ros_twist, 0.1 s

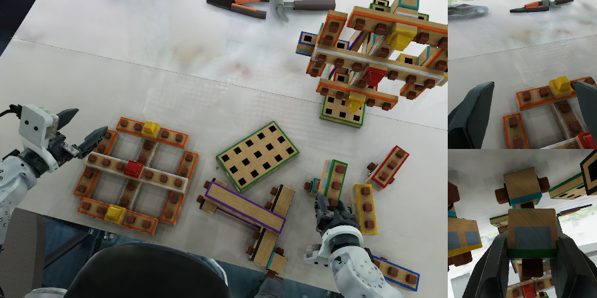R 282 -190 69, 81 17 -57, -2 96 26, 31. L 301 277 143, 90 -30 -31, -31 -95 1, 67. Camera 90 -33 687, 37 9 -92, 24 -97 0

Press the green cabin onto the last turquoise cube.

right_twist: {linear: {x: 0.000, y: 0.000, z: 0.000}, angular: {x: 0.00, y: 0.00, z: 0.00}}
right_gripper: {position: 0.000}
left_twist: {linear: {x: 0.000, y: 0.000, z: 0.000}, angular: {x: 0.00, y: 0.00, z: 0.00}}
left_gripper: {position: 0.067}
